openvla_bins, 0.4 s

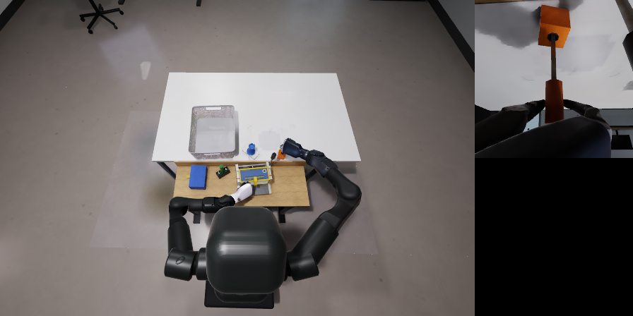R 284 -78 1084, 3 -35 94, -100 -5 1, 21, tips -17 97 165, -18 137 178, -22 93 113, -40 97 114, -58 100 109. L 46 167 1138, -9 -45 89, 99 -9 6, 0, tips -11 118 153, -11 146 161, 3 107 105, 22 112 108, 41 115 108. Camera 1116, 1 -40 -92

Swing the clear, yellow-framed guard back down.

128 128 128 128 129 128 0 128 128 128 128 128 128 128 128 128 128 128 128 128 128 128 129 131 130 130 128 128 0 128 128 128 128 128 128 128 128 128 128 128 128 128 128 128
